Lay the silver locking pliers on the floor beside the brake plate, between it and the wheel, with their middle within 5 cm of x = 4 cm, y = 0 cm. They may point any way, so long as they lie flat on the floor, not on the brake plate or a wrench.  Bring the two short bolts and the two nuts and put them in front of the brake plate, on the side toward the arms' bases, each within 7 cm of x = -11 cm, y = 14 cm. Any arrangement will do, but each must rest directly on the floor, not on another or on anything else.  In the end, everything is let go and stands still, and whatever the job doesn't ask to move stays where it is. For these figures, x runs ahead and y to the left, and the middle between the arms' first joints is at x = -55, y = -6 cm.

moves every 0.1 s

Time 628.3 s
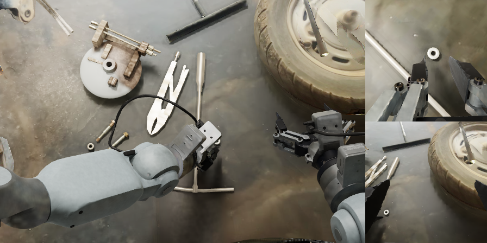C574 R557742329485557580598502517093e593686182 L519803327541583537566501425026e427679269

L502510506
L502508504
L502507503
L502507502
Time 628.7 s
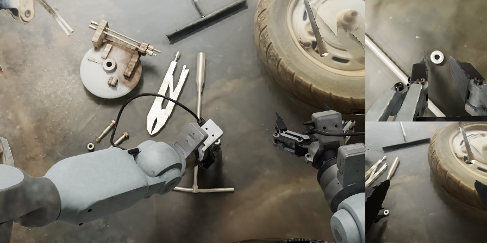C574 R557742329485557580598502517093e593686182 L520806328541583537566501425026e431681269

L502507502
L502507503
L501505502
L500502500e501504496
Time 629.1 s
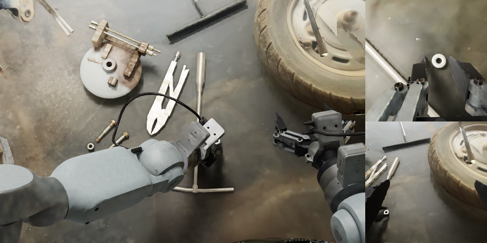C574 R557742329485557580598502517093e593686182 L521808329541583537566501425026e433682269

Le498503496
hold
hold
hold
